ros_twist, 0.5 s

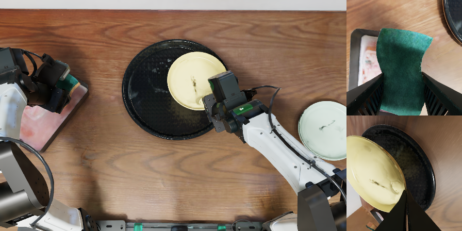R 347 -90 97, 43 17 -89, -81 -36 -46, 2. L 377 357 107, 34 -11 -93, -42 -91 -4, 59. Camera 49 17 885, 33 1 -94, 1 -100 0

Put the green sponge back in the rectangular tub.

right_twist: {linear: {x: 0.028, y: 0.074, z: -0.100}, angular: {x: -0.05, y: 0.10, z: 0.13}}
right_gripper: {position: 0.000}
left_twist: {linear: {x: -0.012, y: 0.121, z: -0.119}, angular: {x: -0.02, y: 0.00, z: 0.08}}
left_gripper: {position: 0.054}
